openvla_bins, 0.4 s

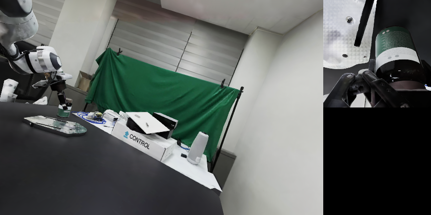R -603 0 821, 6 94 33, -58 -24 78, 64. Camera 349, 37 -93 -4

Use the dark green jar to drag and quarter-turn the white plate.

128 134 126 128 128 128 74
